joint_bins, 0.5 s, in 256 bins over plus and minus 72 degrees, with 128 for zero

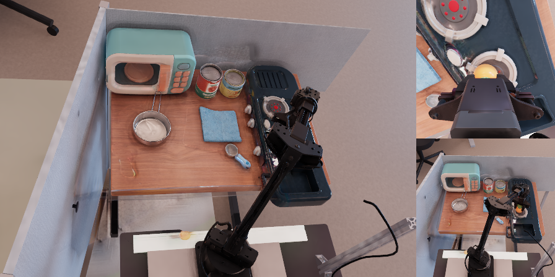R joints -35 26 -3 0 66 -7, 304 -216 77, -1 0 -100, -48 -88 1, 33. Camera -197 246 890, 50 -25 -83, -14 -97 21

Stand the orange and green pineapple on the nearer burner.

128 128 128 128 128 128 70
